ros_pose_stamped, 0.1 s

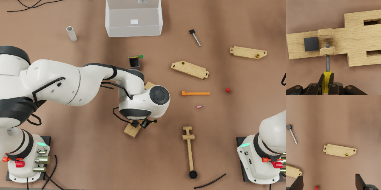R 589 -564 439, 5 -1 -100, 1 -100 1, 88. L 124 -35 96, 7 5 -100, 82 -57 3, 12. Camera -239 -15 1154, 42 1 -91, 0 -100 -1
right_pose: {position: {x: 0.5894, y: -0.5635, z: 0.4391}, orientation: {x: 1.000, y: 0.004, z: 0.024, w: 0.004}}
right_gripper: {position: 0.0879}
left_pose: {position: {x: 0.1237, y: -0.0350, z: 0.0956}, orientation: {x: -0.885, y: -0.464, z: -0.043, w: 0.005}}
left_gripper: {position: 0.0117}

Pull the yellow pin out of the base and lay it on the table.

right_gripper: {position: 0.0885}
left_pose: {position: {x: 0.1198, y: -0.0439, z: 0.0966}, orientation: {x: -0.885, y: -0.464, z: -0.041, w: 0.003}}
left_gripper: {position: 0.0000}
